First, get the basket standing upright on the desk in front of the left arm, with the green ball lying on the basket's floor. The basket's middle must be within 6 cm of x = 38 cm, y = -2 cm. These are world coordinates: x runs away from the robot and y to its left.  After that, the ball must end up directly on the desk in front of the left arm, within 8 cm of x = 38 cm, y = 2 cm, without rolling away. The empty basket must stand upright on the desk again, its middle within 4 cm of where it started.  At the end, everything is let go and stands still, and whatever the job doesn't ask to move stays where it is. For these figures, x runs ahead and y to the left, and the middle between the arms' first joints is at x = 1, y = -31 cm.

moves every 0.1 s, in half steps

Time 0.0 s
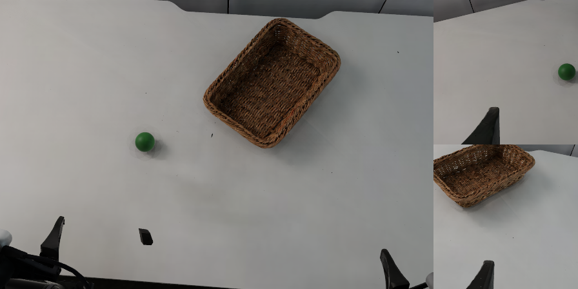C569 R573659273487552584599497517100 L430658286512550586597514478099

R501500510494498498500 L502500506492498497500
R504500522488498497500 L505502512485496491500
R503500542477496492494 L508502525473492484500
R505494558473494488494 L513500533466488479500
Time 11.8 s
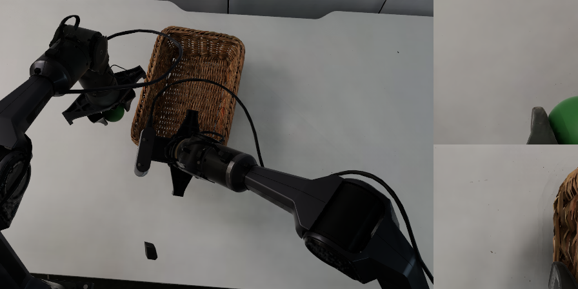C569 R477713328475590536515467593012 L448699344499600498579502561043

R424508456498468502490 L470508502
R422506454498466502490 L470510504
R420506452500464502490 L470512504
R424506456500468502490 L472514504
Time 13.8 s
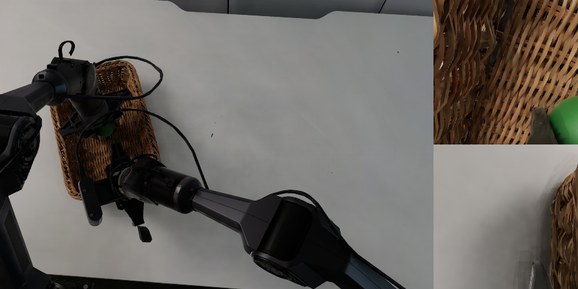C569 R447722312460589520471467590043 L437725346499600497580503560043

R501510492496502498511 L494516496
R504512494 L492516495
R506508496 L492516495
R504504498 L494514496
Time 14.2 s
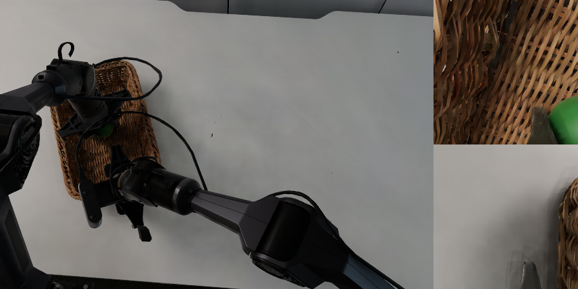C569 R447723312460590519471468590049 L436726346499600497579503561043

R504500500 L498508498
R504492500 L498508498500500500528
R502482500 L498508498500500500528
R500482502 L498484496500500500524
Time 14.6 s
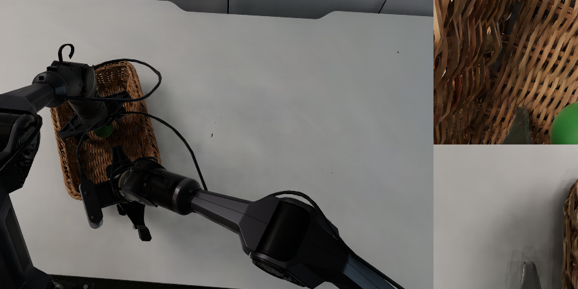C569 R447723311462590519471469591049 L436727346499600497579503561067

R498482502 L500458498500500500505
R496484502 L502446498
R496484504 L502452500
R496484504 L502452502
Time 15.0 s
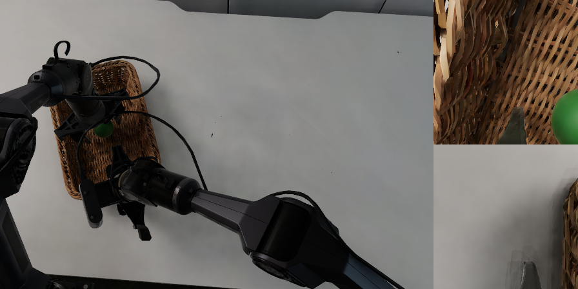C569 R447723311462591519471469591049 L436723345499600497579503561070

R496486502 L502454506
R498488502 L503452508
R498492502 L503454508
L502456506
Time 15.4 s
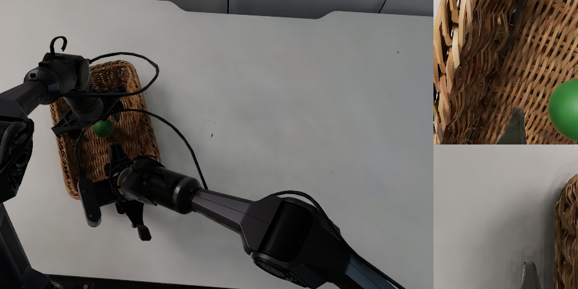C569 R447721311461590519471468591049 L436720345499600496579503561070

L502458506
L502458506
L505460508
L505464508
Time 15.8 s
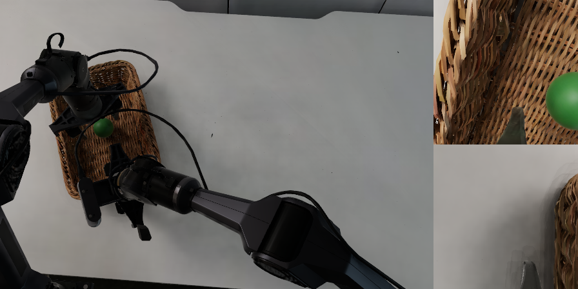C569 R447721311461590519471468591049 L436717345499600496579503561070

L503470508
L502474506
L504476506
L504476506
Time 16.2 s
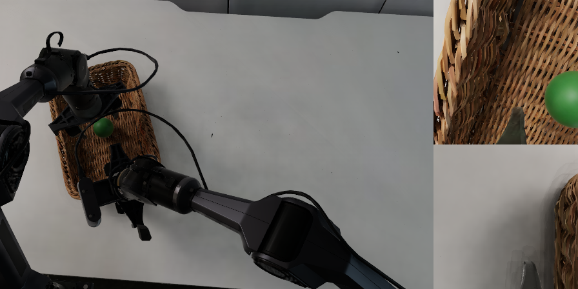C569 R447721311461590519471468591049 L436716345499600496579503561070

L504476506
L502480506
L502488504
L502496502
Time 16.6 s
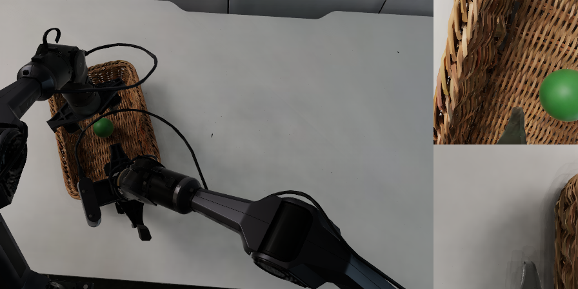C569 R447721311461590519471468591049 L436714346499600498579502561070

L502498500
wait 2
L502520502
L502538502
L504554504
L506568502
